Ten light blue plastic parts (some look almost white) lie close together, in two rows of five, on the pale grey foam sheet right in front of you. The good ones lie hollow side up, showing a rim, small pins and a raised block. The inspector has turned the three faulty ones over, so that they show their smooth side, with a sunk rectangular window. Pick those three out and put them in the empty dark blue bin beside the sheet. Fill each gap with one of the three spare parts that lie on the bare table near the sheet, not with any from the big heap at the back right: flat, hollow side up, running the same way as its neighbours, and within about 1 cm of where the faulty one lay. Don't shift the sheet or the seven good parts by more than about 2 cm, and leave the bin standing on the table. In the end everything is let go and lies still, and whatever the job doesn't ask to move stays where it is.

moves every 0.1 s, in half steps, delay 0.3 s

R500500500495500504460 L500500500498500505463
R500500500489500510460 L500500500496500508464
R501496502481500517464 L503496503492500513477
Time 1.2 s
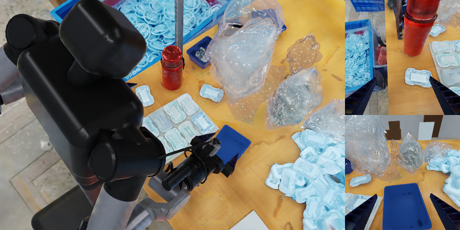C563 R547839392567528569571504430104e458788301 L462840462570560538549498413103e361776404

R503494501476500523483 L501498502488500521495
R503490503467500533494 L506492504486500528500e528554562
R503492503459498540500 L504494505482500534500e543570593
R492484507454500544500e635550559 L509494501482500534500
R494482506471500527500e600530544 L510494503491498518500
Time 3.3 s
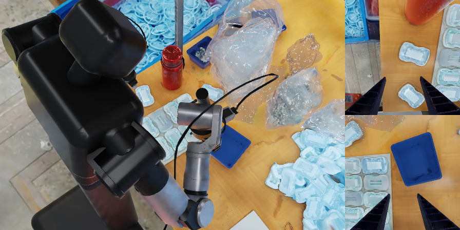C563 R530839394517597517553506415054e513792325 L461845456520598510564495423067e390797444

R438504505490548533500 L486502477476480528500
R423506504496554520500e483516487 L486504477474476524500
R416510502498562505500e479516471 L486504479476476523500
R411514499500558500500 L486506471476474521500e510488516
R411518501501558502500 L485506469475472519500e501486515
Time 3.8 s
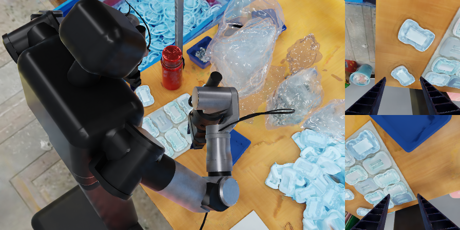C563 R513838394483599501501501400054e526784331 L457845448492599485579497439067e401786472

R412524497501560504500e458526466 L476512468481468513500
R411532495501560504500e459520461 L474518462490462508500
R423546487501558502500 L467528461496460506500
R423554485501558502500 L468534463499460503500e432482492
R438554481499550504500 L469534471498468501500e440476498
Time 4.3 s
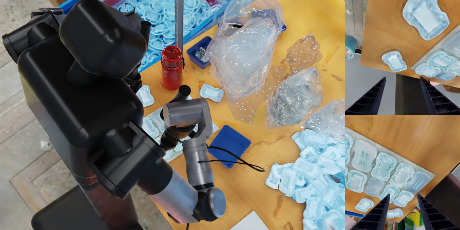C563 R492844394487599510446501416054e516790324 L453848438487592464593499464067e399784472

R452550485499538504500e451508462 L464534483499478503500
R474540486499522503500e477500476 L475526490499488503500
R480532486 L482518498
R491518493 L492510503
R496508495 L492504503
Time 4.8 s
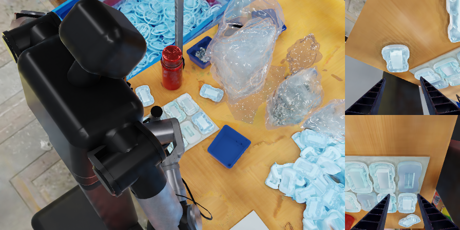C563 R480856391491598515418501443054e503794315 L447856432497592460599499489067e386783468

L497500503
L497500503
L497500503
L497500503
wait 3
R499506496 L494510502503500501500
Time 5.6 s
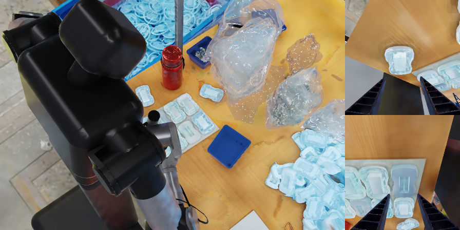C563 R479859390490598515417500444054e501794313 L446857432497592460599499489067e385783467

R498514494 L493520505
R498518494 L492526501
R499516496 L495526498
R499510496 L496516495501500502500
R499512498 L499512496
R500514500 L501510497
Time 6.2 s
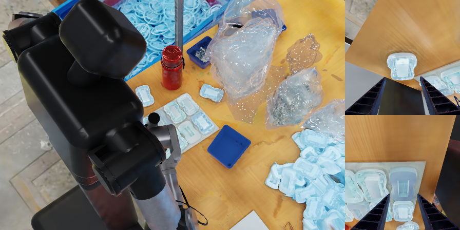C563 R479862389490598515417500444054e501794312 L445862433496592462599500489067e385784467

R500514500 L501510497
R498510501 L501508497
R498510501 L501508497
R498510501 L501510497
R498508501 L502508495
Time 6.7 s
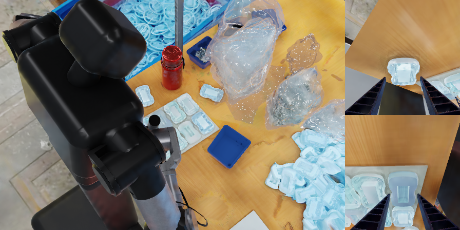C563 R479864389491599514417500444054e500794311 L444864433495592462599501489067e385784466

R496504501498498501482 L502504495498500501468
R496500501498498501482 L501500497500500500468
R499498503500500500486 L501500497500500500481
R499498503500500500486 L501498497500500500484
R499498503501500502486 L499500496500500500484
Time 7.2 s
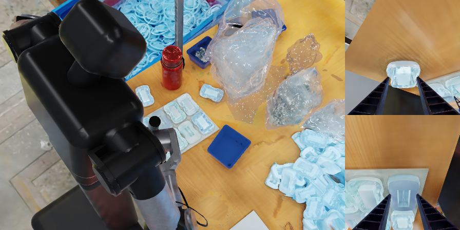C563 R479866389490599514418500443050e500794312 L444866433495592462599501489052e385785465

L501500497499500498484
hold
hold
hold
hold
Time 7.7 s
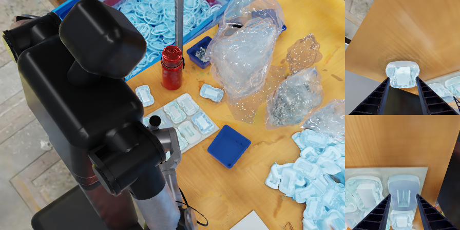C563 R478866389490599514418499443050e500794312 L444866433495592462599500489052e385785466

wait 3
R500486500 L500488500
R500470500 L500476500
R514448504502506499490 L500454500501498502490
R528432507502512499490 L501438497501494502490
R578444511501526497490 L536450469500482500490
R618462516502540499490 L562472440500472500490
R643480514499550498490 L577490418499466498490
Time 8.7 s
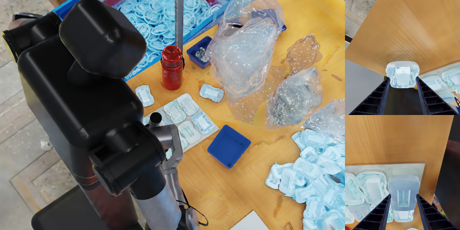C563 R481857389490599514415499447050e503793312 L445857432496592462600501492052e386785465

R643486514499554498490 L574502415500460500490
R642490512499554498490 L570506408498458501490
R641490510499556498490 L565508407498458501490
R639494511500552500490 L562510404498462501490
R634498513500548500490 L559508403496464501490
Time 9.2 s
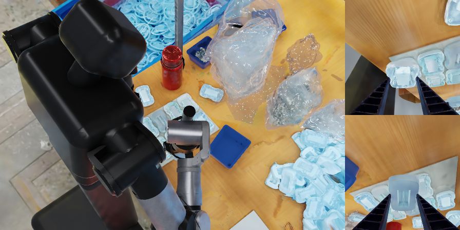C563 R511851393496598517402499482050e509791313 L461855417507593463597501523052e392793457

R616504510500540500490 L546508414496472501490
R592508510500528500490 L534508429499480503490
R560510507500518500490 L520508453499488503490e523508481
R535508505500510500490 L510504469498494501490e518502504
R513506502e511492502 L505504490
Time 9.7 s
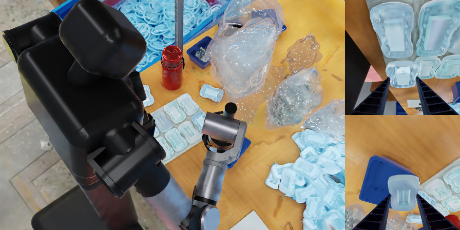C563 R544850395504599517403500523050e515789319 L477857395519593467585502553052e399802438

R504502501e508494499 L501502496
hold
hold
hold
R497512499 L496506501502502499490
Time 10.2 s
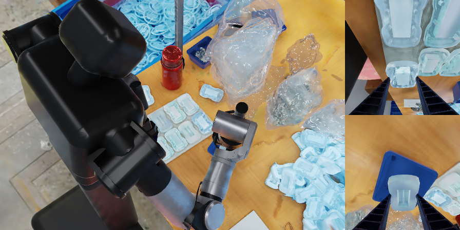C563 R550851396506598516404501529050e518788321 L479857390520592467582503557052e402803436

R497520497 L495510504503502497490
R497526497 L493512505
R497526497 L492512503
R497526499 L494514502e500496519
R496526499 L494516502e501496521
R497524499 L498514501
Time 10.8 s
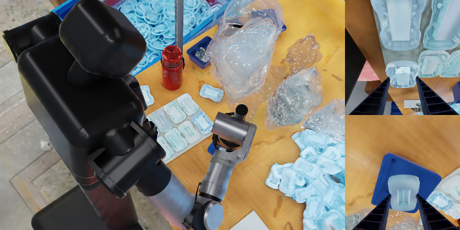C563 R551855396506598517404501529050e517789321 L479859390521592468582500557052e401802437

R496520499 L498512501
R497514499 L498508501
R496512499 L498508501
R497514499 L498508501
R497514499 L498508501
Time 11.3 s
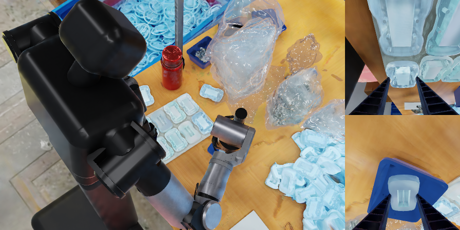C563 R550860396506598516404501529050e516790322 L478862390521592468582501557052e401802439

R497514499 L498508501e503498514
R497510499 L498508501e503498516
R496506499501500502514 L496504501502502499514
R497502499501500502511 L498500501502500499511
R497502499500500500508 L498500501500500500508
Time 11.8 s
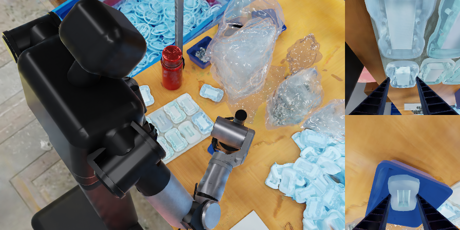C563 R551862396506598516404501529050e515790322 L478863390521592468582501557052e401802440

hold
hold
hold
hold
R498486501 L500488500
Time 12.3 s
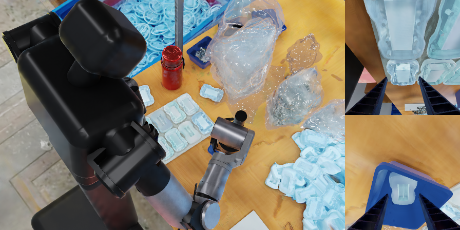C563 R550863395505599516404500529061e515790322 L478863390521592468583500556062e402802441

R498470501 L500474500
R497444499500498500500 L498460520503502501505
R494424500500494500500 L497454539505504502505
R450444528499476498490 L496472580510508503500
R407474554497462499490 L492492604512510504500
R379502566496450501494 L492504623515510507500
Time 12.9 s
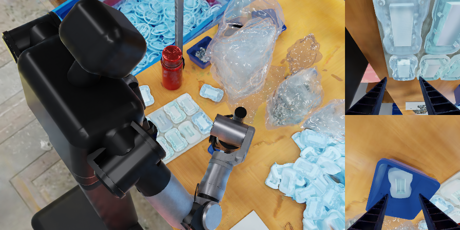C563 R549855395504599516404499528061e516790322 L477858393519593469583501555065e402801443

R385512565497446499500 L495504618515512507500
R382518562496444499500 L499506623517512507500
R382518562496442499500 L498506621515512507500
R388522560496446499500 L500506621515510507500
R390524560495450498500e495500582 L501506618515510505500
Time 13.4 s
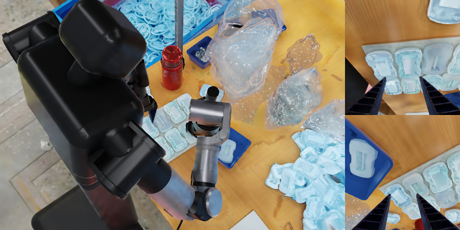C563 R521853410498599514401500485051e516791333 L474857423510597480589500545067e404795459

R407524549495462498500e494496574 L503504601510508505500
R425522541497470497500 L504504583508504504500
R454516525497482499500 L505502556505502502500
R472510516499490498500 L504502535
R491506505e511490513 L503500514e503486516
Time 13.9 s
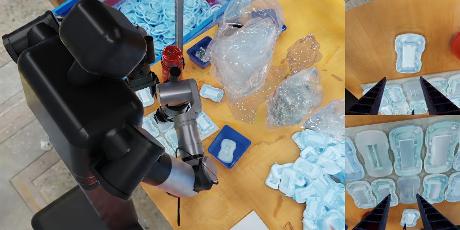C563 R496857423494599510414500450051e514792349 L474858447504599489593501537067e406788469

R496502501e513490508 L502500506e500488513
R508500499
R504500501
R504500501
R504502499
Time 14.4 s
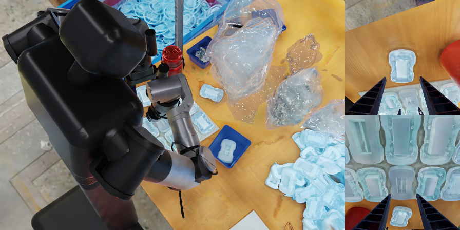C563 R490859426494599509417500444051e514791354 L474859454503599490593501537067e407785473

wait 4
R503510501 L498512501502502499500
R504518501 L496522501502504499500
R504520499498498501500 L492526501500504500500
R499512498 L494514502
R496510501e511492502 L496510501
R495512504e511492502 L498510501
R504514499 L497512499
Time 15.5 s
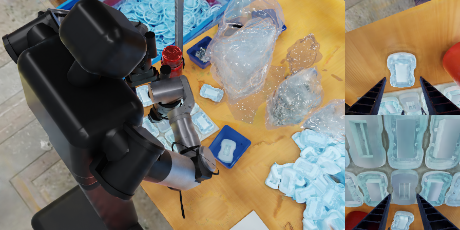C563 R492862426495600508418500443051e514791354 L474862454504600491594500535067e406786472

R501512497 L497510499
R500510500 L498510501
R499512498 L498510501
R497510499 L497508499
R496504499501500502485 L497504499500502500469
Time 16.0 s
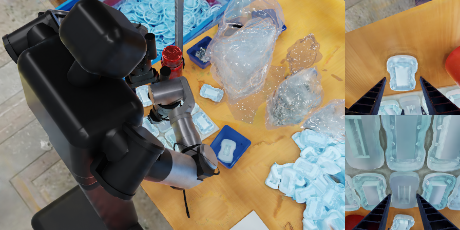C563 R491865427494600508418500443051e515790355 L474865454504600491594500535067e406786472

R496502501501500502485e511492500 L498500501500502500469
R497500499500500500486e511492502 L498500501501500502481
R499500498499500498487 L498500501501500502484
R499500498500500500487 L498500501500500500484
L498500501500500500484
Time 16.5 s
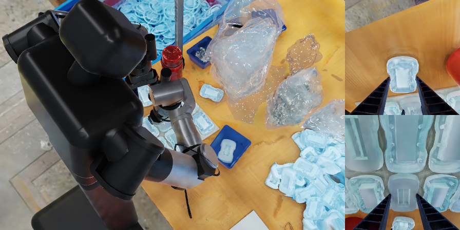C563 R491866427494599508418500443050e515790355 L474865454503600491594500534052e406787472

hold
hold
hold
R497488499 L498492501
R498474501 L500484500
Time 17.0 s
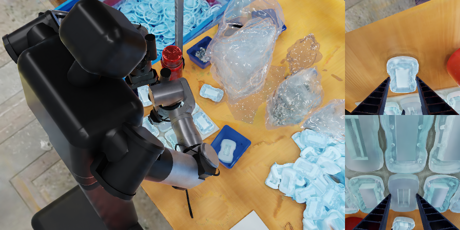C563 R491866427494599508418500443050e516790355 L474865454503600491594500534052e406787472

R513448500502506499490 L503468501
R526430495502512499490 L504456501
R565442475502526499490 L511444490499496498490
R597458458504538499490 L517440475499490498490
R617476442501548497490 L528468454501488497490
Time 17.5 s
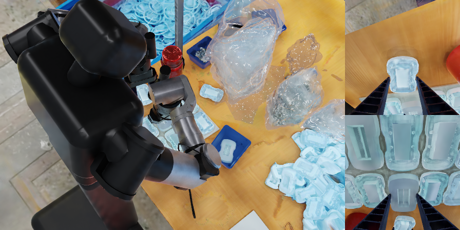C563 R492860425494600507416499446050e518788353 L473861454502600491594501535052e407786472

R610482445502552499490 L537496436501488497490e540516486
R614486443500554500490 L536510428500486500490e545516482
R616486443502556499490 L541510435499486498490
R614490445502552499490 L541512437500486500490
R612496444502548499490 L543512441500484500490
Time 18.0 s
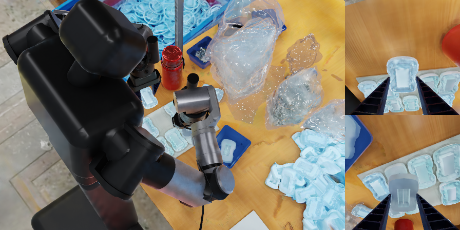C563 R521852410499600509401500487050e526784336 L479854442504600492589500546052e413788470

R600502452502540499490 L539508448500488500490
R583508458500530500490 L530508460500492500490e542500487
R552508473500518500490 L523506475e533492503
R535506484500510500490 L516504486
R515502495 L508502493
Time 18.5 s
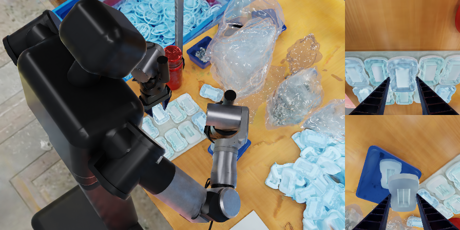C563 R544851398502599510403500523050e528781324 L488857429505600492583500556052e423792463

R509500497 L505500496
hold
hold
hold
hold
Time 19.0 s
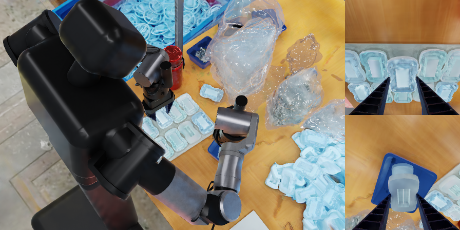C563 R550852395503600509404500529050e528780322 L490858427505600492582500557052e427792463

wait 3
R503516501 L498508501
R503530501 L497514503
R498526501 L494512502
R496522501 L497512503
R499522503 L497514503e504492511
R496522501 L496516501e505490513
R496516501 L498512505
R496510501 L499506503
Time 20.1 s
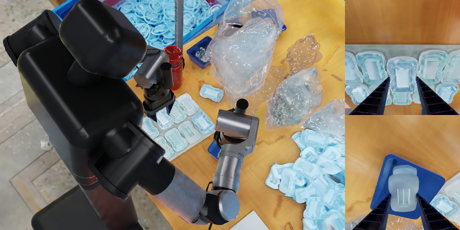C563 R551858395503599510404500529050e527781323 L490860426505600492582500557052e427792463

R496510501 L497506503
R499512503 L499508503
R496514501 L499508503
R498512501 L496508501
R496506501500500500514 L497506499500502500514
